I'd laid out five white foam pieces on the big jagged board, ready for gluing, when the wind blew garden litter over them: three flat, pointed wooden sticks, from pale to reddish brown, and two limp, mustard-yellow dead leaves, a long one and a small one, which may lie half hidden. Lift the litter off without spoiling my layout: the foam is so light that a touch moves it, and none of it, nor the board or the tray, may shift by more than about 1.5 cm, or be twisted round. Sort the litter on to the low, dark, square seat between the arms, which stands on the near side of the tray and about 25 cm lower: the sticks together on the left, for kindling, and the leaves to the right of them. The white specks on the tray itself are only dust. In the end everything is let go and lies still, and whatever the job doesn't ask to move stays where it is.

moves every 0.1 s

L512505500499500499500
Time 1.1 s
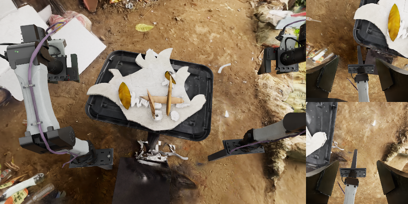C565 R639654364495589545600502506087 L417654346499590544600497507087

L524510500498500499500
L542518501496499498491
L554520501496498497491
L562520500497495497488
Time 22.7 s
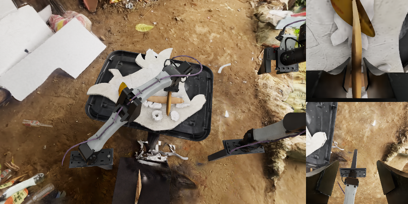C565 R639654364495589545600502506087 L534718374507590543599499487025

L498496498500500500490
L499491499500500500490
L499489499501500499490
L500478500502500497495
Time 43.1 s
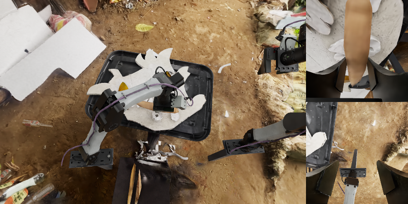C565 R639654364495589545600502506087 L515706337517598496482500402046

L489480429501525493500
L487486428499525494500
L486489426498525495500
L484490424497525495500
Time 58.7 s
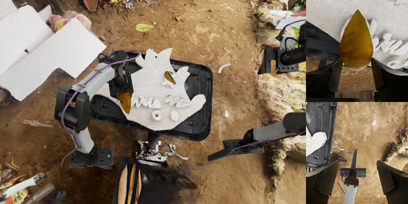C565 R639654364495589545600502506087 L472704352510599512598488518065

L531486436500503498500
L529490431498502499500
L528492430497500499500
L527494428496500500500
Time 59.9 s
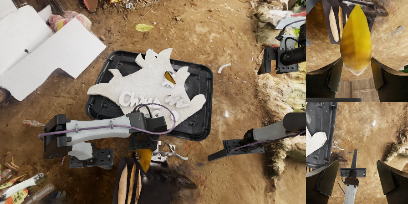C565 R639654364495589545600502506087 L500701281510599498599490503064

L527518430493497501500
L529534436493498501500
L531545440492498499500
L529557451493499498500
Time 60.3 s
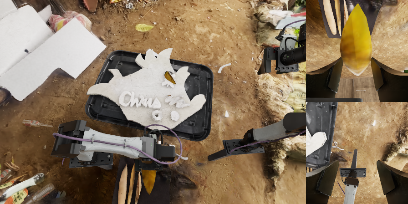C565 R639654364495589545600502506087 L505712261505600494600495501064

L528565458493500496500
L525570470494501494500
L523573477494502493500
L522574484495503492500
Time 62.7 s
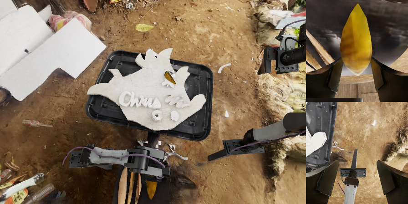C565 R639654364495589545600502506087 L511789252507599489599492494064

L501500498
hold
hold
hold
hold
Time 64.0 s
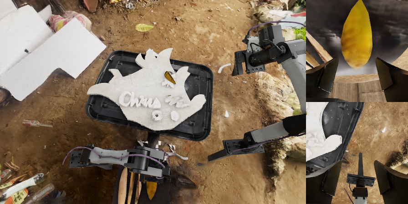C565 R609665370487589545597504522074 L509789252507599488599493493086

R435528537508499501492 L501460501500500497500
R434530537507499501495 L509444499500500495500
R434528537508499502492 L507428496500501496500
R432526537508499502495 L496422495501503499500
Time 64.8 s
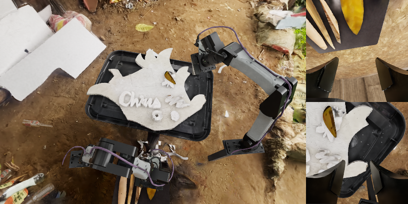C565 R565686386479586547593503536056 L505751243513598486597485481086

R428519537509496505492 L429451496514517508500
R429522535508496504494 L425455501516518508500
R433531532506496502493 L424458508518519506500
R438539529504496500500 L427459514518519505500
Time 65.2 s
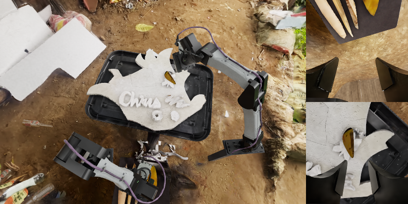C565 R543695395473583549590504543047 L486736237509599493590489459086

R457544520502498498500 L438467520517515504500
R473545514499500496500 L449474524516511504500
R489535508499501495500 L463484525514506504500
R494522508500502497500 L471490525512504503500
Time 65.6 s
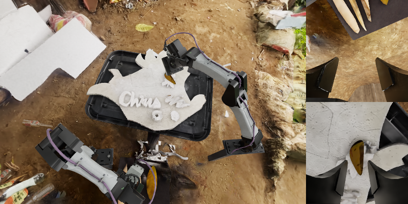C565 R534708399474585546589503546046 L474728237507600500584494446086

R499515504500502497500 L480494522510501502500
R500511503500502497500 L486495519508500501500
R499509503 L490496517507499501500
R500510502500501497500 L492496515506499500500
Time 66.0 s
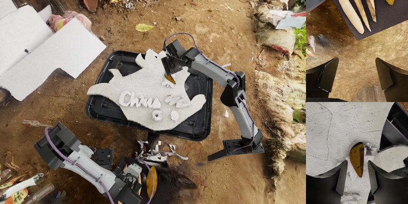C565 R534709400474585546589502545046 L471727239505600503583498444086

R502510500500501497500 L494496514505499500500
R502510500500501497500 L494496513505499499500
R502510500500501497500 L495497512504499499500
R502510499500501497500 L496499509503499500500
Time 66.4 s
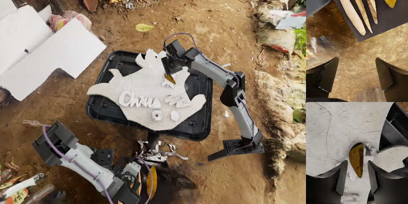C565 R534709400475585547589501545046 L470726242506600506583499444086

R501509499 L497500505
R501507499 L499501502
R500504499
R501502499
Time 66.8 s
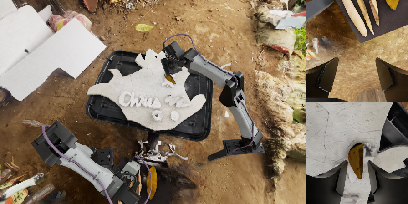C565 R534711400477585547589500545046 L470726243505600508583500444086

hold
hold
hold
hold
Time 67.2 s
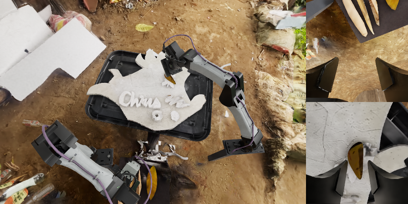C565 R534712400477586547590499544046 L470726243505600508583500444086

R499498500
R498504500
R496509500499500500500
R495513500
R493513501499500500500
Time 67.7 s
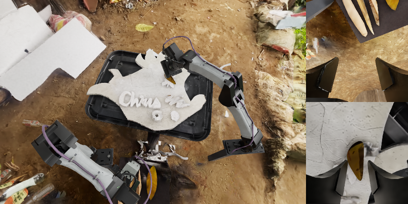C565 R534715399479587545590499544046 L470726243505600508583500445086

R493510502
R493507504500499500500
R494501504
R495502503
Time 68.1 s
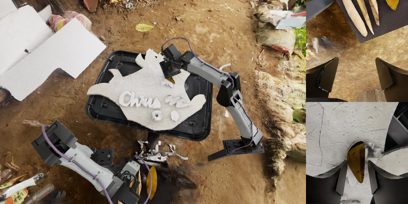C565 R533717399479587545590499544046 L470726243505600508583500445086

R497502500
R498502500
R498502500
R498502500
R498502501
R497502500
R499502500500500500489
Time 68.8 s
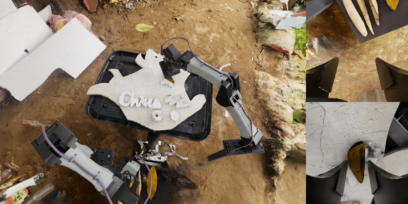C565 R533717400478587545590499544044 L470726243505600508583500445086

R500502499499500500489
R501502499499500500492
R501502499
R500497499
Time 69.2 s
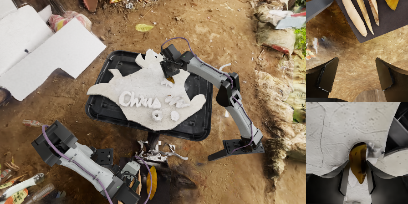C565 R532717400478587545590499544036 L470726243505600508583500445086

R500493499500500501500
R501482499502500502500
R500472499503500504500
R500459499505500505500
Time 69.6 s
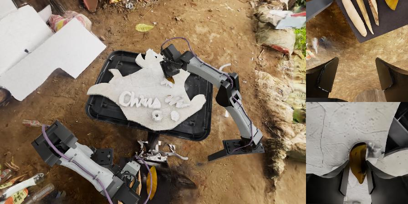C565 R532717400479587545590499544036 L470726243506600507583500445086

R500447499506500507500
R500442499507500508500
R500438500508500508500
R500444500507500508500
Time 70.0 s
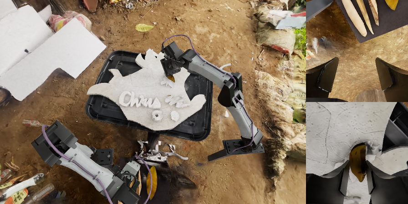C565 R532711400476585547590500545036 L470726243506600507583500445086

R501452500506500507500
R501461500505500506500
R501465499504500505500
R501466500504500505500
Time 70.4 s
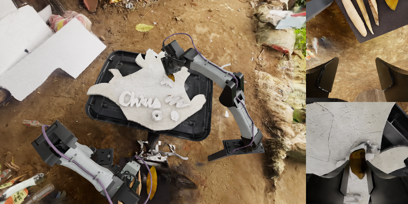C565 R532709400475584548590501545036 L470726243506600507583500445086

R501465500505500505500
R501465500505500505500
R501465500505500505500
R499465501505500505500
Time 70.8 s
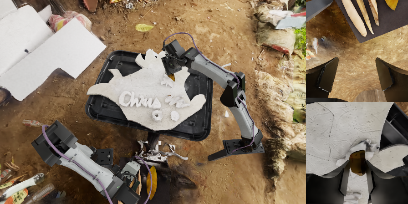C565 R533706399475583549590501545036 L470726243506600507583500445086

R498471502504500505500
R499484502502500503500
R499495501
R499502501
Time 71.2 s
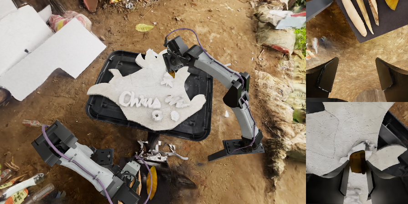C565 R533700400472581552589503545036 L470726243506600507583500445086

R499502501
R499502501
R499502501
R499502501
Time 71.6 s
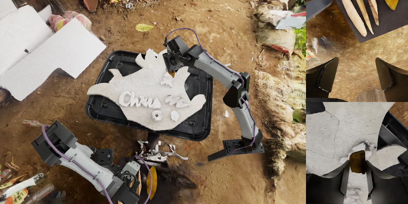C565 R532699400472581552589503545036 L470726243506600507583500445086

R500503501
R500504501
R501506500
R501506500
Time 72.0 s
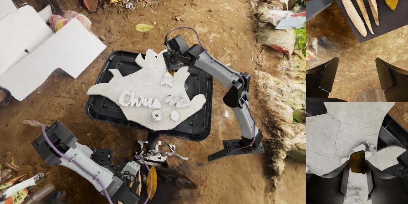C565 R532698400471580553589503545036 L470726243506600507583500445086

R501508499
R501508499
R501508499
R501508499
R500508499
R500507499
R501507499
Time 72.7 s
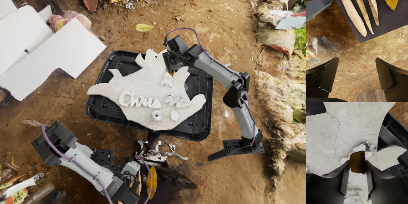C565 R532699400472581552589503545036 L470726243506600507583500445086

R501504499
hold
hold
hold
hold
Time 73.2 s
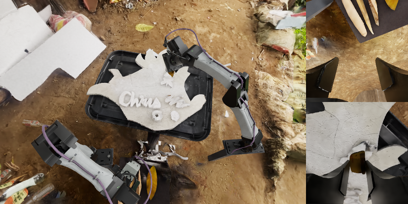C565 R532700400472581551589503545036 L470726243506600507583500445086

hold
R499497501
R499497501
R499497501
R499497501
R499497501
R499497501
R499497501
R500497501
R500497501
R499497501
R499497501
R499497501
R499497501
R499497501
R499497501
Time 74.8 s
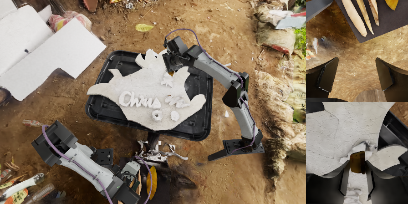C565 R532700400472581551589503545036 L470727243505600508583500445086

R500498500
hold
hold
hold
R501501487500496500500
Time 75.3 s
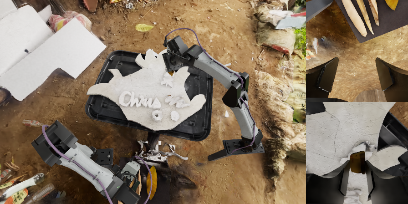C565 R532700400472581551589503545036 L470727243505600508583500445086

R502501475500492500500
R502498456501485500500
R495483445504479504500
R489472435507473508500
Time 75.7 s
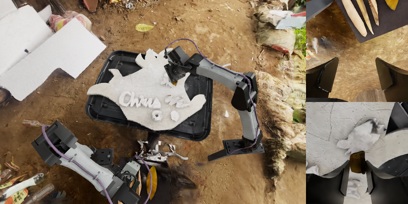C565 R537707384472586542583500555036 L470727243505600508583500445086

R487470431507470510500
R488475429506469509500
R490482428505469508500
R492488426504468507500
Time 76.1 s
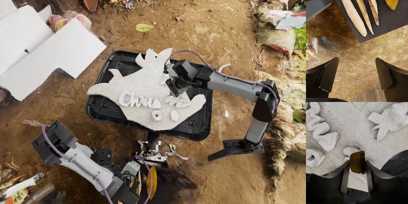C565 R536703360457584532563503577036 L470727243505600508583500445086

R494490424503468506500
R495489424503468506500
R495488423503469507500
R497490422502469506500
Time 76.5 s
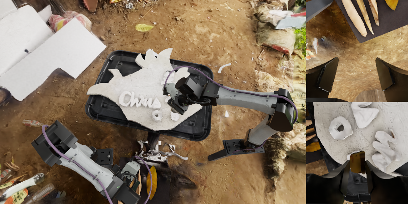C565 R536702334447583517536504593036 L470727243505600508583500445086

R499491422502469506500
R500493422501470505500
R501494421501470505500
R501495421500470505500
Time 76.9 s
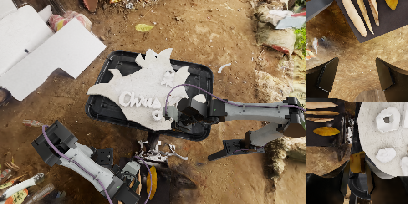C565 R536701309443582499505505600036 L470727243505600508583500445086

R502497421500470504500
R502503422500469504500
R502508423499468504500
R501517427499466504500
